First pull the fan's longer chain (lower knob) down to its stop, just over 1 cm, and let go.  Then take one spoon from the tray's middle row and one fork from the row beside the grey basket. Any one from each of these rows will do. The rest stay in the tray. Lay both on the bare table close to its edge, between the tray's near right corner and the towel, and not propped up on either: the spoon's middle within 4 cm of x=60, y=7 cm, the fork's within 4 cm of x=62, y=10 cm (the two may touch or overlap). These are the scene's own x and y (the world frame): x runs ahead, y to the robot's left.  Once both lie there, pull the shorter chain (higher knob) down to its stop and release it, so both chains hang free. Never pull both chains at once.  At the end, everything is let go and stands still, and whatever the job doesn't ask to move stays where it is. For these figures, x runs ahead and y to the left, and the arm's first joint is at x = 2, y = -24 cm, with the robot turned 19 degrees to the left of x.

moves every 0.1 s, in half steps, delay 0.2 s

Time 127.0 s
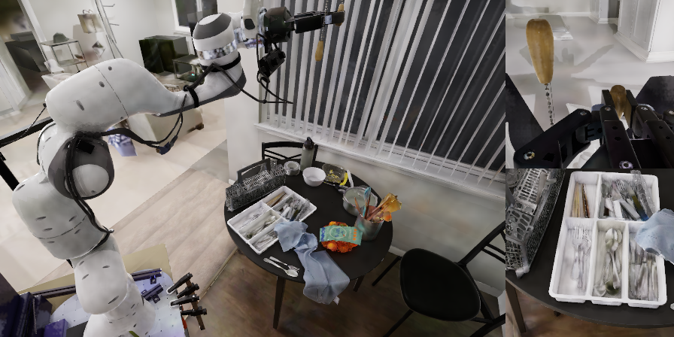C538 R553517410592483465535500594016e412572355

R500514500
R498520500
R498522500
R498528500
R498534500
R498540500
R498542500
R498542500
R498542500
R498542500
R498540500
R496538499
R496532499
R494526499
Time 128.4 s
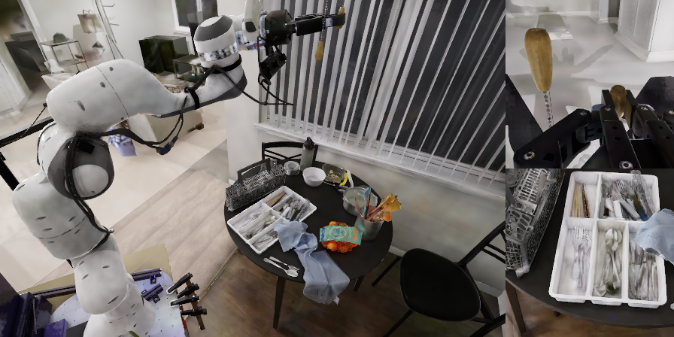C538 R553519410592483465535499594016e412572355

R496518499
R500518502
R503518503
R505518503
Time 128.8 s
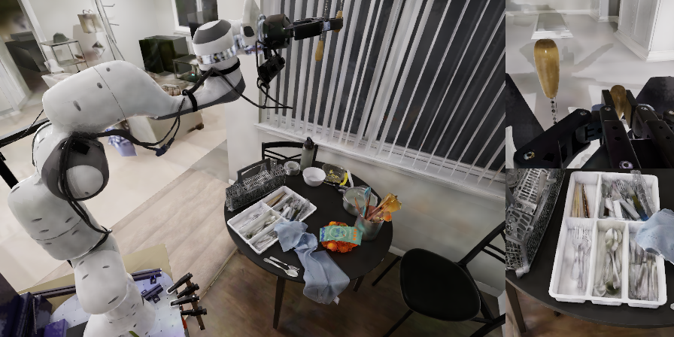C538 R552520409592482465535500594016e410572354

R507518504
R507518504
R507518504
R507518504
R507518504
R507518504
R507518504501500502521
R509518504501500502521
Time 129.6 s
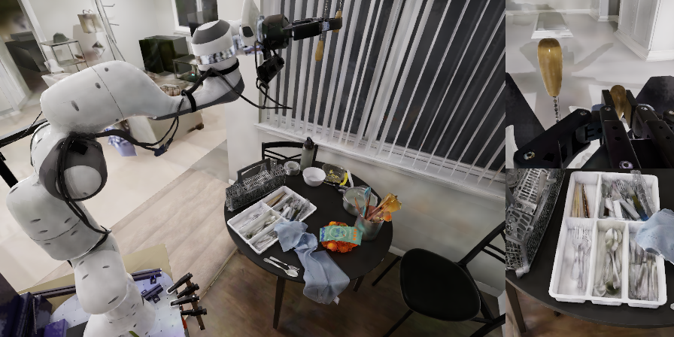C538 R552520409592482466535500594016e410571354

R509518504501500502521
R505506503500500502511
R500488500
R499482498
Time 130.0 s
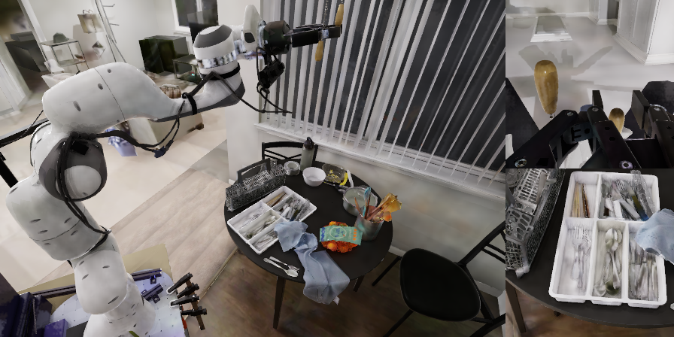C538 R553525410592483466535500594037e410571354

R499482498
R500484500
R502488500
R503494503
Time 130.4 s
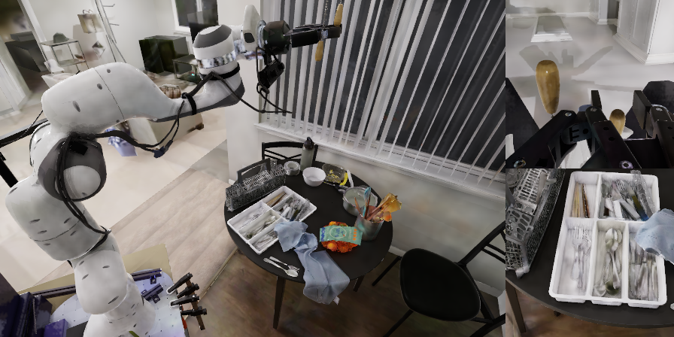C538 R552523409592483466535499594037e410571354

R505498503
R505502503
R478508515
R453514524
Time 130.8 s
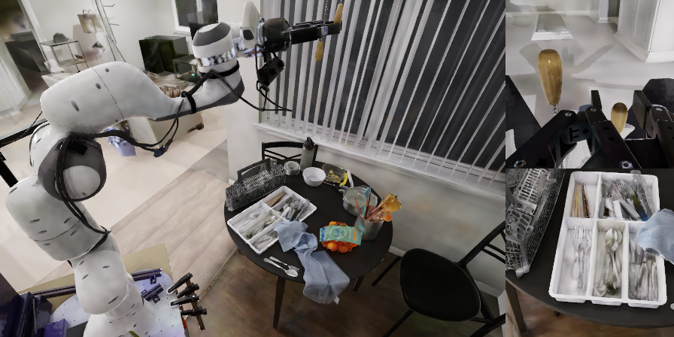C538 R552522409592482466535500594037e409571354

R435516530
R437518522
R433520513502504500526
R437520503502504500526
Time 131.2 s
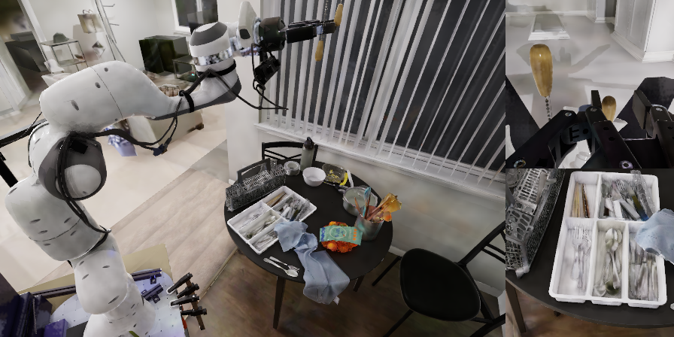C538 R548522414593482467533500594037e408571354

R440522500502504500522
R445522499502504500513
R449520498
R453520497
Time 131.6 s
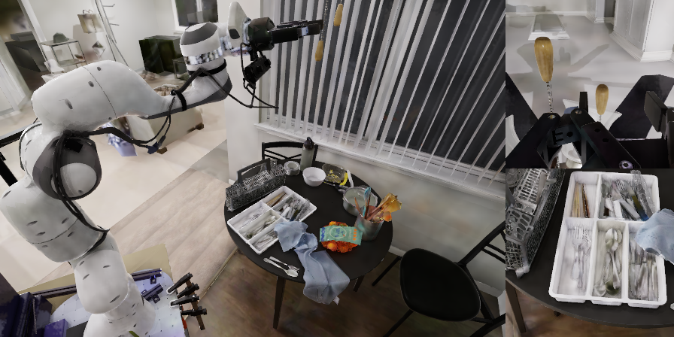C538 R542523416593483467534501594062e406571353

R455518497
R458518496
R458518496
R462518495
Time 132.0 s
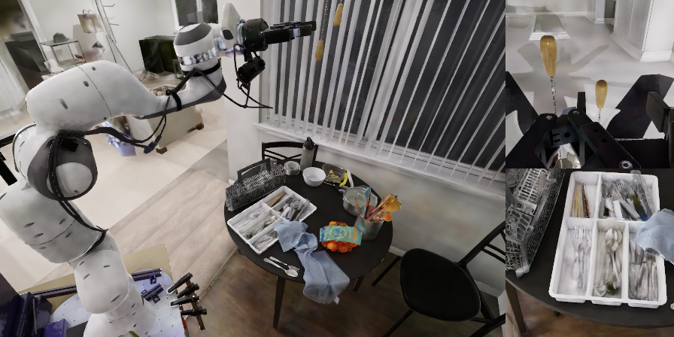C538 R539524417593483467534501594062e404571352

R466516494
R471516491
R476514490
R476514490
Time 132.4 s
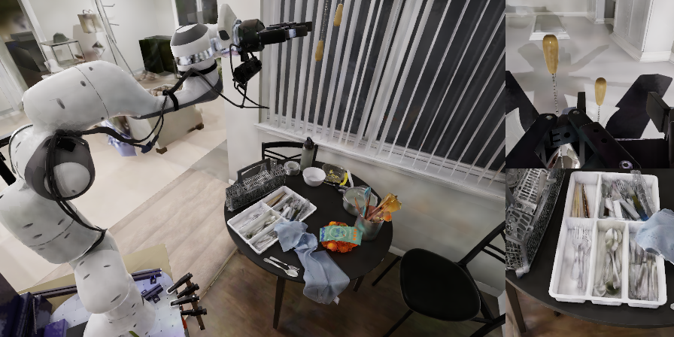C538 R537524418593483467534501594062e403571352

R476514490
R479512493
R485508494
R491504496
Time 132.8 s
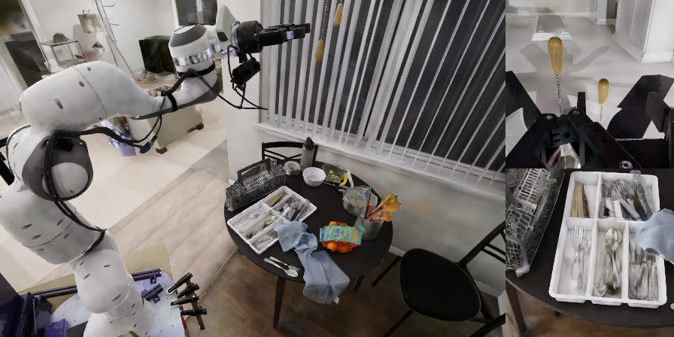C538 R535525417592483466535500594062e402571351

hold
hold
R504498501
R505498503
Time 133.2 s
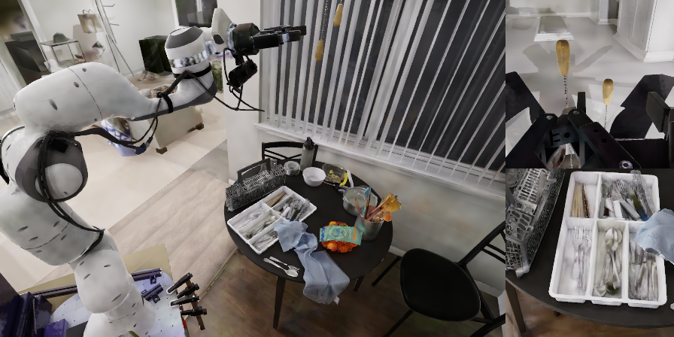C538 R534526416592483465535500594062e400570350

R505498503
R505498503
R505498503
R505498503
R505498503
R503498503
R503496503
R504496501
R504496501
R502494500
R502494500
R502496500
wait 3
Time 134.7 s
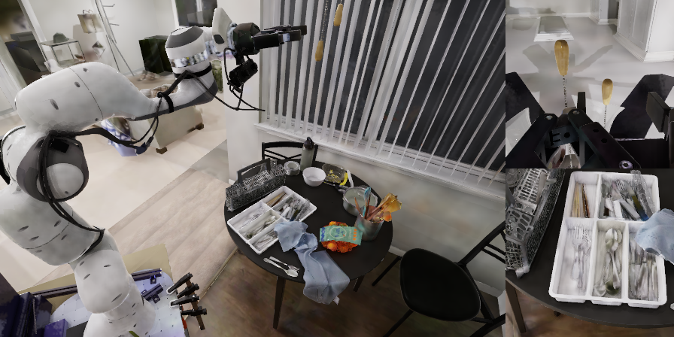C538 R534526417592483465535499594062e401571350

hold
hold
hold
hold
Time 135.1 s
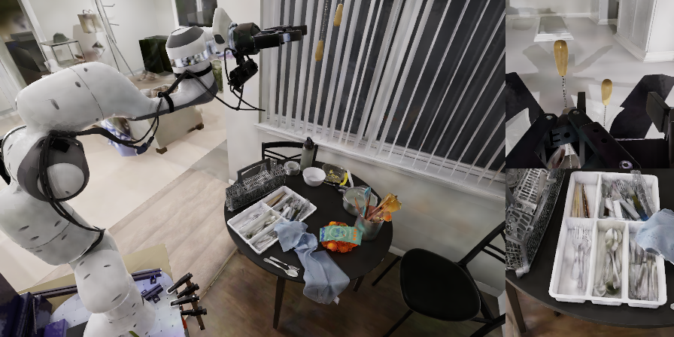C538 R534526417592483465535499594062e401571350

done
